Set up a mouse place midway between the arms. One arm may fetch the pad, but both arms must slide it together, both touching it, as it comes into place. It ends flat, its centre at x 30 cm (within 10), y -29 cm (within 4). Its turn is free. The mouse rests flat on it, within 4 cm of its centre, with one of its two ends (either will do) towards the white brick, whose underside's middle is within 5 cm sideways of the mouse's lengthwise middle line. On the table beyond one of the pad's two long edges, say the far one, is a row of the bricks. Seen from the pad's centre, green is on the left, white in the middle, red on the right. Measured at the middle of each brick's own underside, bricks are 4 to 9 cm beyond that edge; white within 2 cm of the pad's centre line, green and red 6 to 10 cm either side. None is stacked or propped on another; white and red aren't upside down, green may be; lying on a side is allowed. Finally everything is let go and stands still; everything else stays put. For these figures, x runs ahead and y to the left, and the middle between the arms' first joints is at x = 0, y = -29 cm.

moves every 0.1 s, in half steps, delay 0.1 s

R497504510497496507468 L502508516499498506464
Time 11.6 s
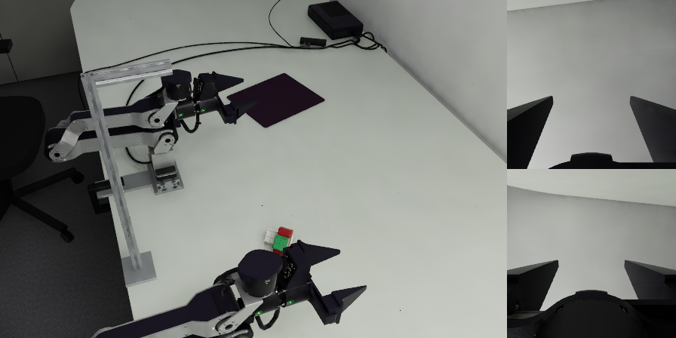C544 R543689383593508537462509592088 L496685520592500539461488591088

R491512519494492516468 L504514534500496510464
R487514531492488523481 L504524561498490518477
R484514536490488527500 L504532575497486524495
R483516539486486529500 L503540584492484527500
R482516540485484530500 L504544583491486529500
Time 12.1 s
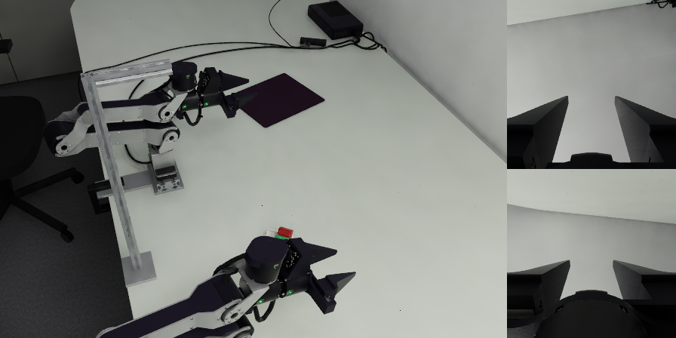C544 R541692389587525543454508588057 L498688528591509540462485591053

R483516539485486530500 L504544583490486527500
R482514540485486530500 L505544580488488525500
R482514540484486529500 L505544577488488525500
R483516539482486527500 L504542575487490524500
R483516539481486528500 L506540574486492522500
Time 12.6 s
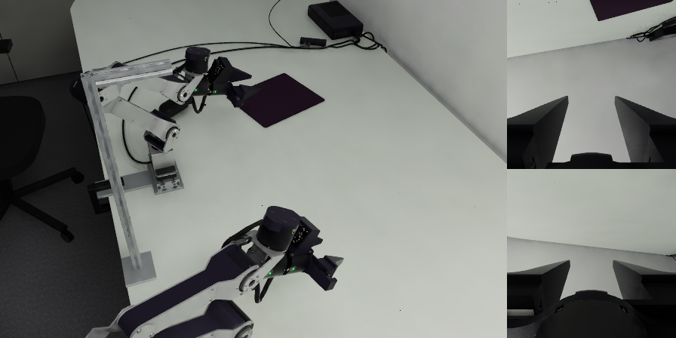C544 R536696399571550549441505580057 L500696545584529545458482589053

R482516540481486528500 L506538574488490521500
R483514542480486527500 L506538574485490520500
R483514542480484527500 L506540571484492519500
R481516543478484525500 L505538573484492519500
R481514543478486525500 L505540570483492517500
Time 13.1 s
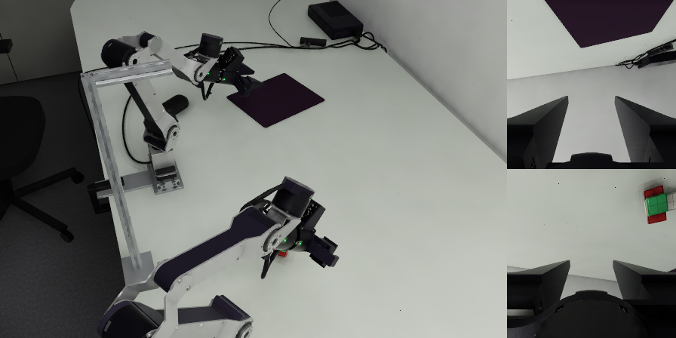C544 R532700409551572546430504572057 L502702562576546547455484588053

R480516541477486523500 L506538571483492517500
R482514540477486523500 L506538571483494517500
R480514541476486524500 L505538573482492515500
R483514542475486523500 L505538573480492514500
R483514542475486520500 L505538573480492514500
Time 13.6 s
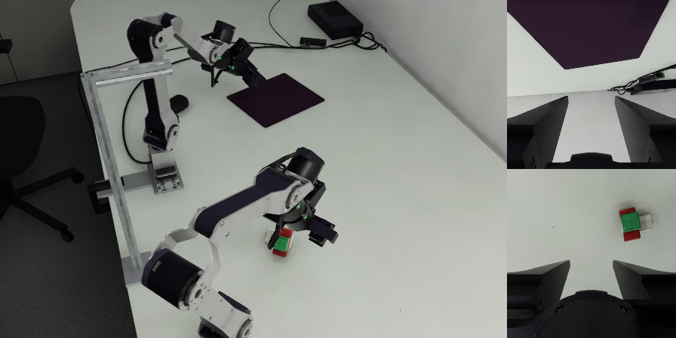C544 R527704418530589535422502562057 L505710577567561543453491588053

R483514542475486520500 L505536573481492511500
R481514543475484520500 L505536573481492511500
R481512543474484518500 L503538571480492509500
R481512543471484518500 L505538573480492509500
R482512544471484518500 L505538573479490508500
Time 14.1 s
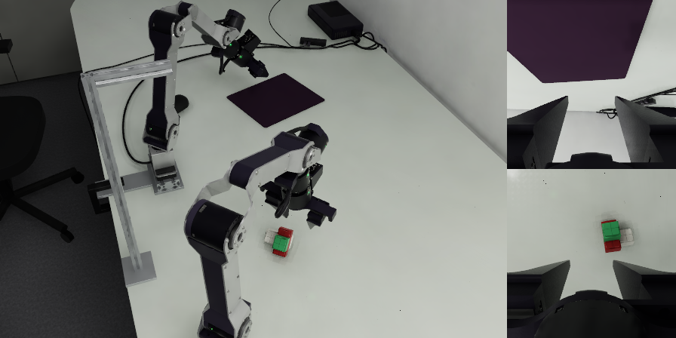C544 R522708427511598517415501552057 L507716593559573536448500586053

R482516544472484515500 L506538571479490505500
R484518543473486514500 L505540570479492505500
R491512529483490507500 L502530545487494502500
R494522519489494505500 L500534534490494502500
R490528510489494505500 L498540526490496502500
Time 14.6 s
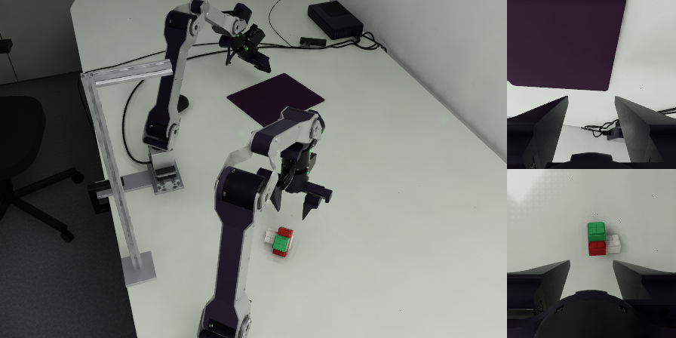C544 R519712436499600497410500543057 L509723607554579528443510582053

R489534508487494506500 L500538527491496501500
R491526504491496504500 L495532518493496500500
R496520501 L496528508
R496518498 L495526503
R496518498 L497524502
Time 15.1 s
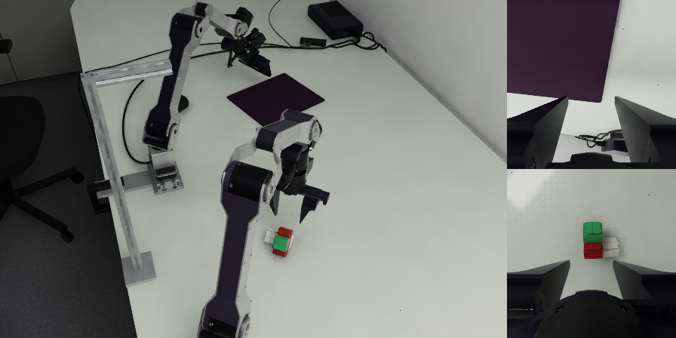C544 R518717438497600492409500541057 L509729611553581526441513580053

R495518493 L497522502
R495518493 L496522501
R495518493 L494522499
R497518495 L494522499
R497512495 L494516499
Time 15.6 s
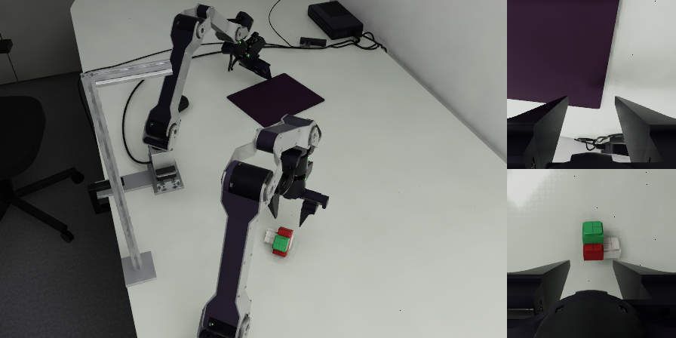C544 R518720438497600492409500541057 L509733611553581526441513580053

R497508495 L496510501
R497504495 L496506501
R496504498 L497504502
R496504498 L497502502
R496504498 L496504501
R498504497 L497502502
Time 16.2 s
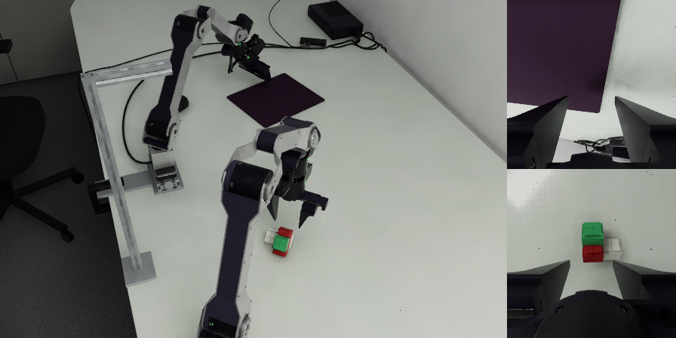C544 R518721437497600492409500541057 L509734611553581526441513580053

hold
hold
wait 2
L493512497
L489526495498502501500
L489528491
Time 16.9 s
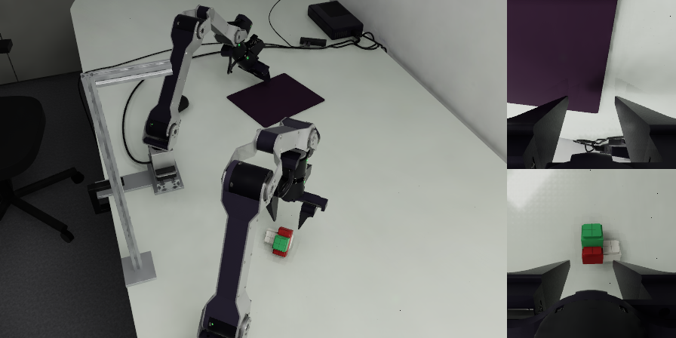C544 R517722437497600491409500540057 L508735611553581526441513580053

L492524489
L500512483
L504510475
L516508464500504503500
L528510456497506502500
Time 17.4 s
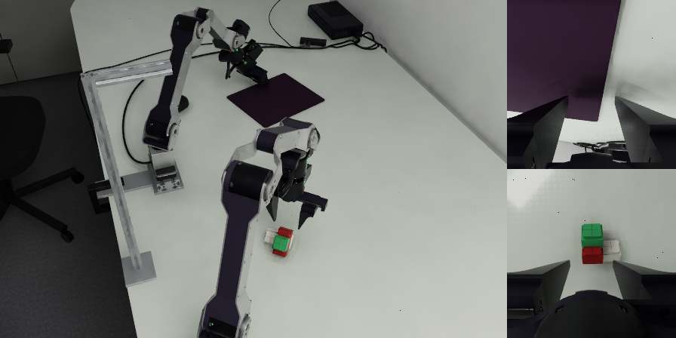C544 R517722437497600491409500540057 L507738610554580527441513580053

L541510444497512502500
L547510435497514502500
L551510430497516502500
L551512427497516502500
L545510429497516502500
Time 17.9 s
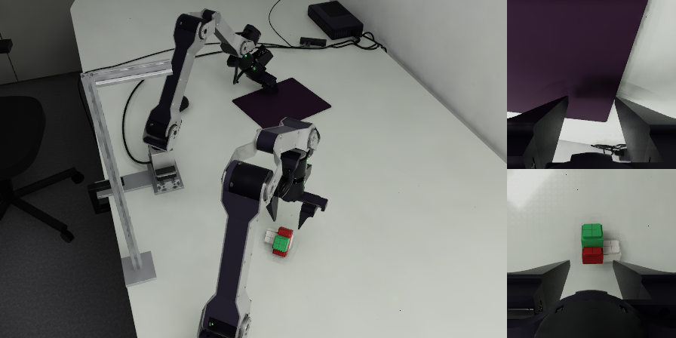C544 R517722437497600491409500540057 L516738600556580523447512584053

L544512427495516503500
L543514428495516503500
L541514427495516503500
L537514425495516503500
L536514423495516503500
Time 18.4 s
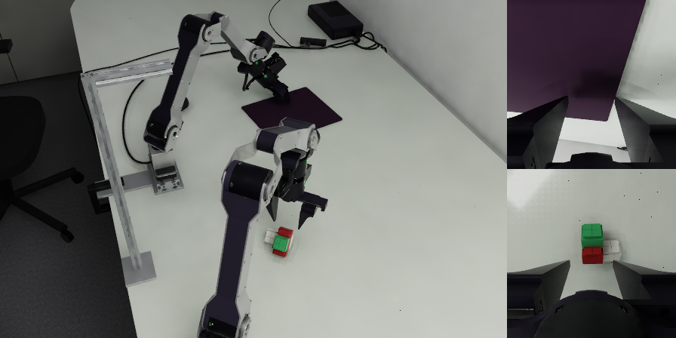C544 R517722437497600491409500540057 L526738587558580518457512589053

L535516421495516503500
L534516420495516503500
L528514419495516506500
L527516417495516506500
L526516418495516506500
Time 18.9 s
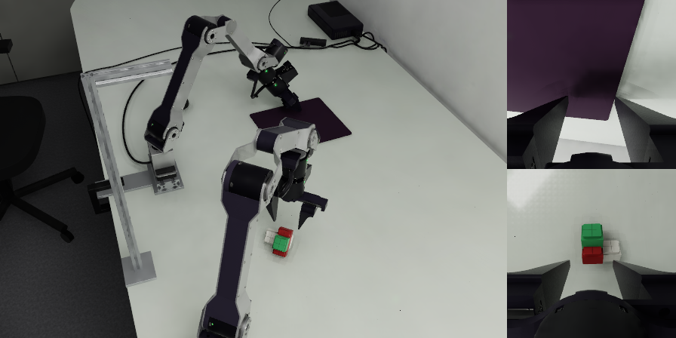C544 R517722437497600491409500540057 L534738574560579512467511594053

L526518418495516506500
L522518416495516506500
L521518415495516506500
L518516414495516506500
L515516414495516506500
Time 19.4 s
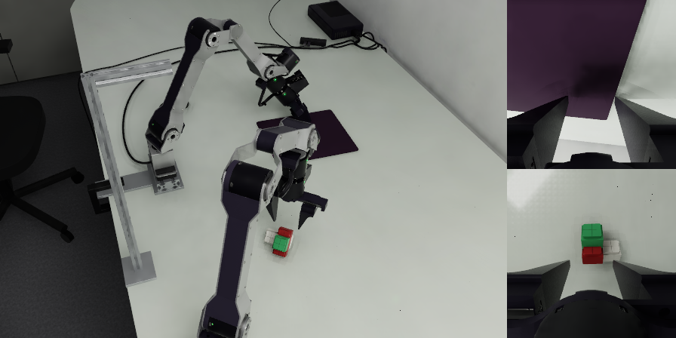C544 R517722437497600491409500540057 L541738560561579505476511597053

L509514413496516505500
L508514414496516505500
L508514414495516506500
L509516415495516506500
L506514415496518505500
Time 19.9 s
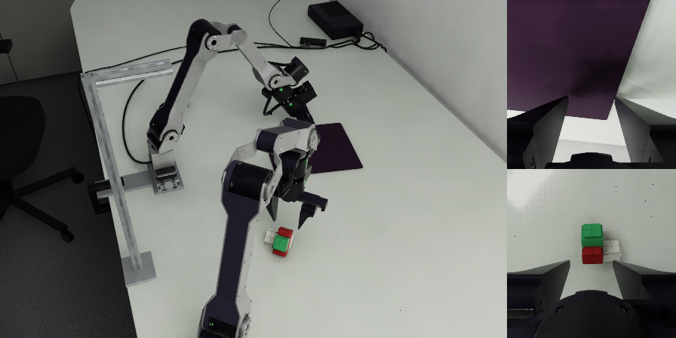C544 R517722437497600491409500540057 L546738544561579499487512598053

L503514414497518507500
L503516414497516507500
L502516416497516507500
L499516415497516507500
L496516417496516508500
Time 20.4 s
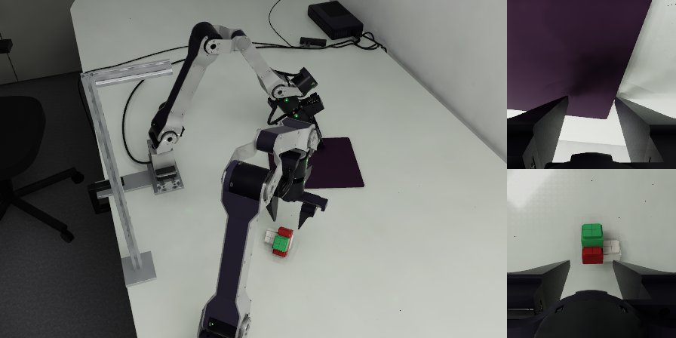C544 R517722437497600491409500540057 L549738529561579492498511599053

L492514440496512508500
L486512446497510507500
L486514449497510507500
L489514449497510507500
L490516458497508507500
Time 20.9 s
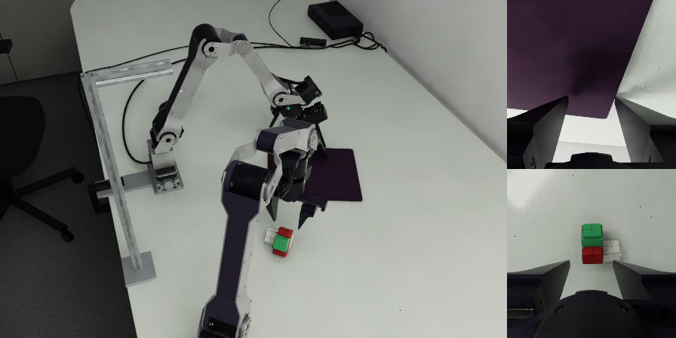C544 R517722437497600491409500540057 L550738518560579488505512599053

L491516463497506507500
L489516464497506507500
L489516466497506507500
L485516469497506507500
L484514470497506507500
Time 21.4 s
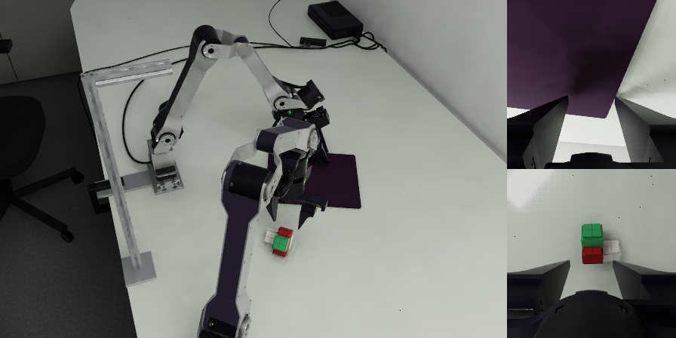C544 R517722437497600491409500540057 L551738513559579486508512599053

L485514469499506508500
L485514472499506508500
L485514479497504507500
L485514486497502507500
L486514488497502507500
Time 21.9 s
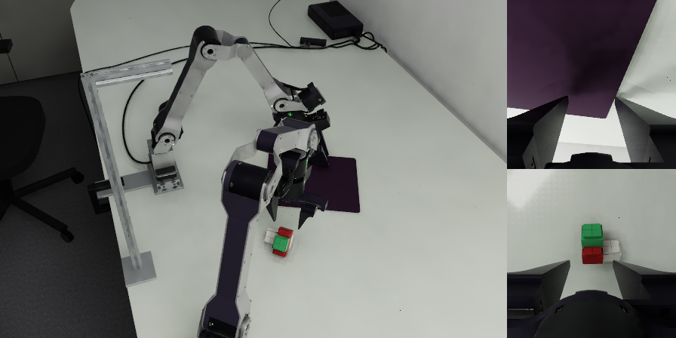C544 R517722437497600491409500540057 L551738510559579484510512599053

L486514488497502507500
L500500500500500500500
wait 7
R500510500 L500488507
R497522500500498500500 L502476516
R496530498 L502460513
R494534495 L508446511
R497532495 L501446484498510494493
R497530495498498501500 L497446461495520493493
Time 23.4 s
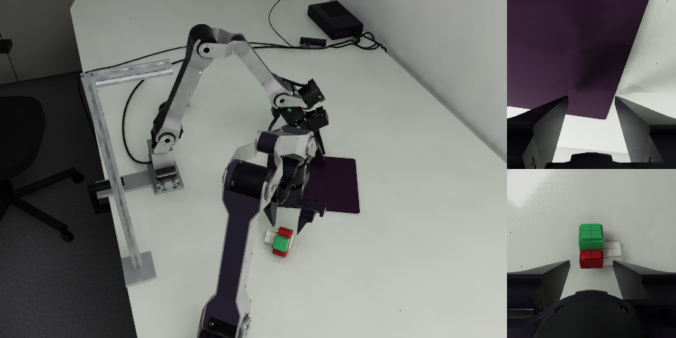C544 R517727437497600492408500540057 L548735509555582481511515598052

R498518497498498501460 L486458446492524496495
R499506498500498500460 L486464439492526496500
R500500500500500500460 L482470437493526497500
R500500500500500500470 L481472435492526499500
R500500500500500500470 L481472435490526497500
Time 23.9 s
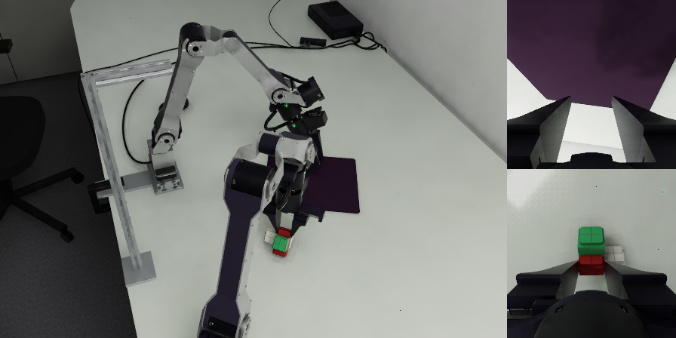C544 R516730436496600491408500539031 L543729495548580464531524592046

R500500500500500500470 L481472435492524496500
R500488500 L481474435492524499500
R500476500 L482474432492526499500
R499462496502504499490 L483474434490526497500
R501450494503510498490 L483472434489526495500
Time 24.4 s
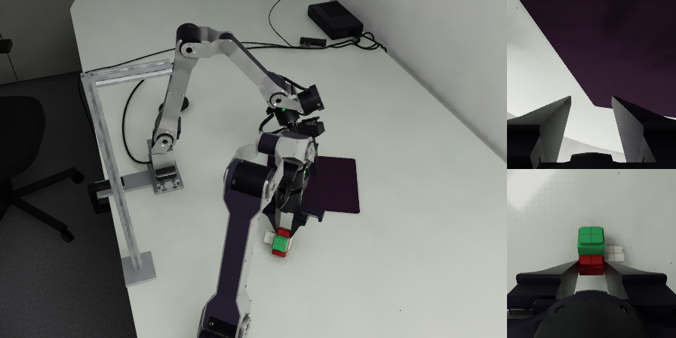C544 R516728436496599490408500539031 L536726479536576447548534581046

R501456480503520498490 L483472434490526497500
R500466468503526498490 L484472433490526497500
R497480458502530499490 L486470432490524497500
R495488455500530500490 L484474433490524497500
R493492456502530499490 L482474432489526498500
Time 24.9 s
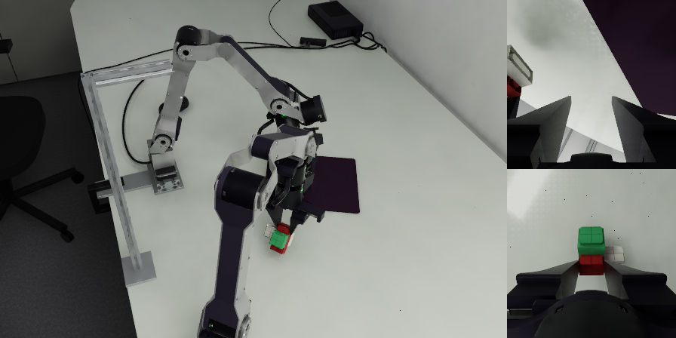C544 R516720430497600493417501555031 L529722463522571433562543566046

R494492457503530500490 L482476432489524498500
R496492459503528500490 L483476431489524498500
R497492458502530499490 L482478429489524498500
R496492459502530499490 L482478429489524498500
R496494459503530500490 L480478431488524501500
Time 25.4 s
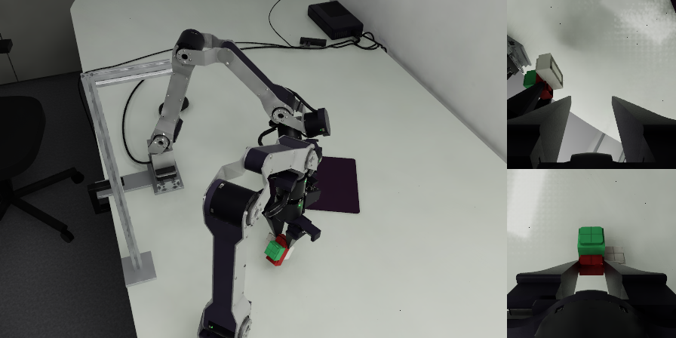C544 R514718420496600495434501575031 L523717447506564423572550548046

R496494459504530499490 L480480431488524501500
R497492458503530498490 L482480429487524499500
R496492459502530499490 L482484429487522499500
R496492459503530500490 L482486429490520500500
R496496473503518500490 L492490454493512497500
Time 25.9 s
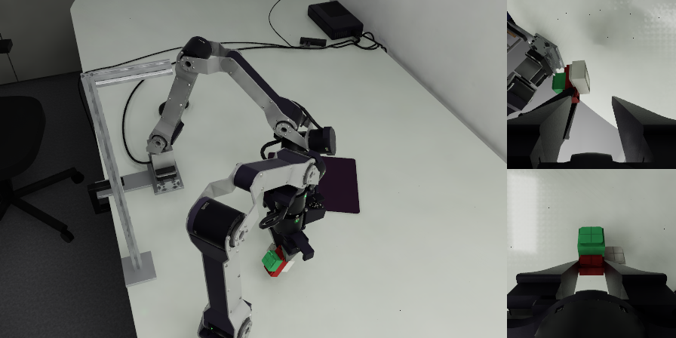C544 R514717411496600498455500589031 L516714431489555417577558528046

R496496476501516502490 L496496459495510496500
R496496476501518502490 L497500461495508496500
R497494475500518500490 L496500456495508496500
R497496482500512500490 L499498467497504495500
R498498484500510500490 L504498475498502494500
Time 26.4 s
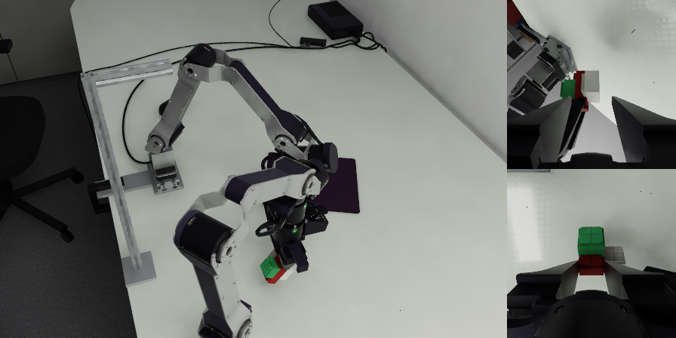C544 R513716405496600500468499595031 L512714422481552417577561521046

R500498486500510500490 L505500479497502492500
R498498487500508500490 L506504481498500494500
R498498490501508502490 L505502482498500494500
R498496490501508502490 L506502484498500494500
R498496490500508500490 L504504485
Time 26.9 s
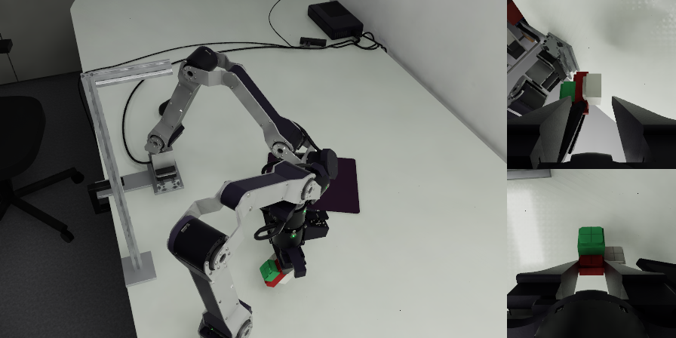C544 R513716403497600501473498596031 L512715417481551416577560519046

R498498490500508500490 L506504484501500494500
R499498491 L506502488
R501498494 L507498493498500494500
R500498497 L510494498498500494500
L510492498498500494500
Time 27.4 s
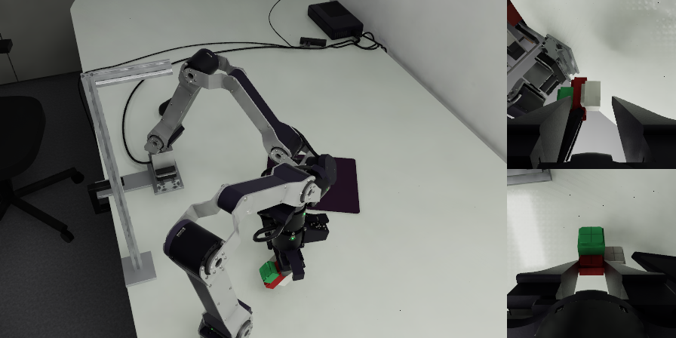C544 R513715402497600502477498597031 L511717415481551416577561519046

L510492498498498494500
L509494499498498494500
L509492499498500494500
L504496499
L503498500
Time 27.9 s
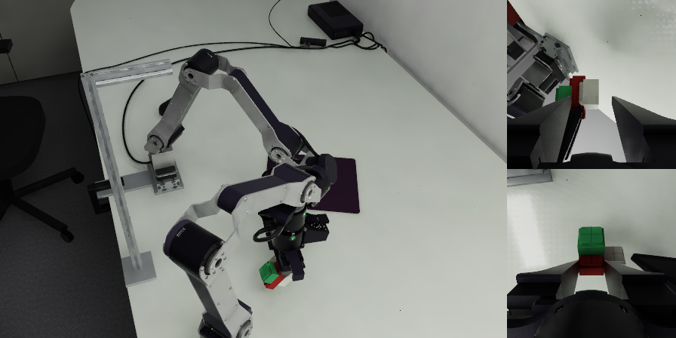C544 R513715401496600501477498597031 L512717415481551416578560519046

hold
L498506487
L496514473500498500500
L492518464
L486522463500500500500
L487518478500500500460
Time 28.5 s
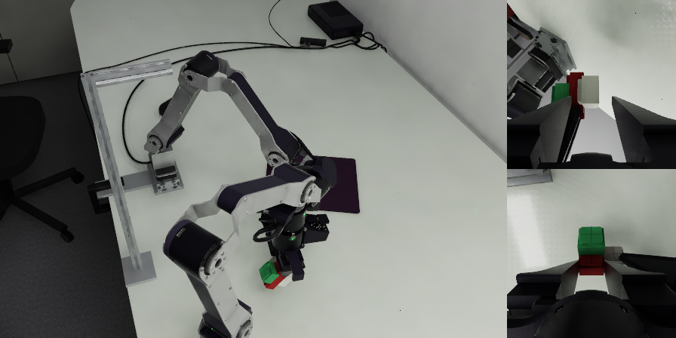C544 R513715401496600501477498597031 L513718410484551415579558520046

L489510491500502500460
L494504499501500502468
L497504500501500502477
L497504500501500502477
L500502500500500500477
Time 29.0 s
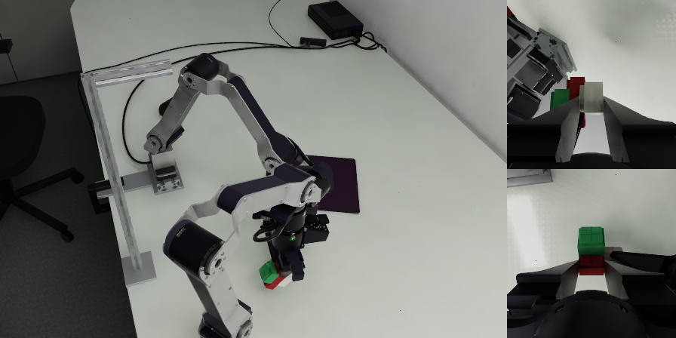C544 R513715401496600501477498597031 L511719408484551415579558520023

L507510503
L515516504
L523520508
L526522513
L528518526507496495490
L530512535509494489490
L524498524505498479490
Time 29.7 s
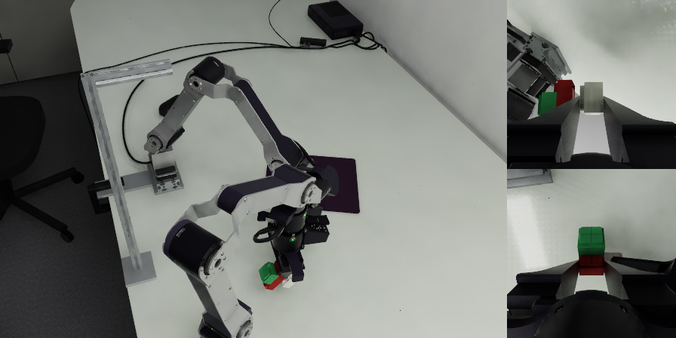C544 R513715401496600501478498598031 L515723410484552416581556520023

L522498511505500469490
L520498503505500462490
L518498502505500462490
L512498499505500462490
L513498498505500462490
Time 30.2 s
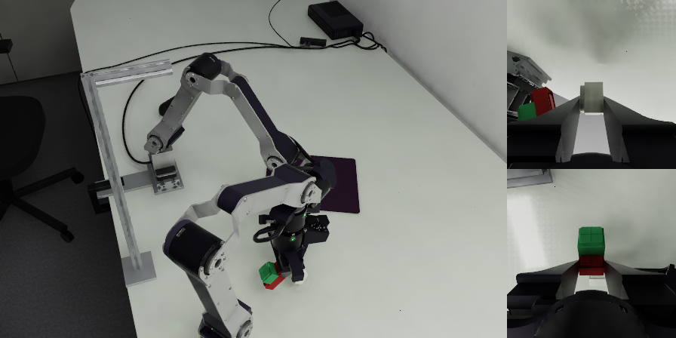C544 R513715401496600501478498597031 L520725413501560420592531524023

L512504499505500462490
L513510498506500464490
L507524500504500475490
L502530499501500484490
L500532500500500490490
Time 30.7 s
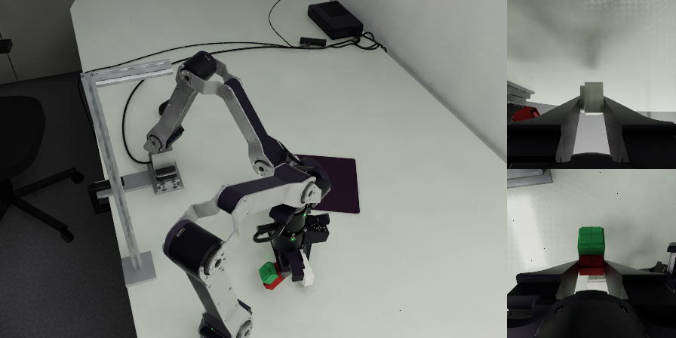C544 R513715401496600501478498597031 L524727413520561423596503526023

L497526500
L497520500
L499516498
L499518498
L500518500
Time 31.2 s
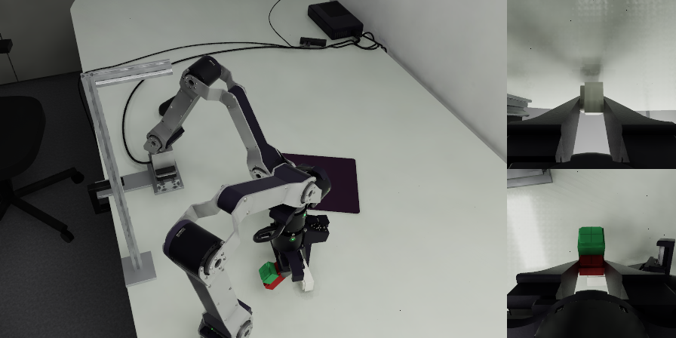C544 R513715401496600501478498597031 L524732413522560423596500527023

L500518500
L500516500
L500514500
L500508500
L498506501
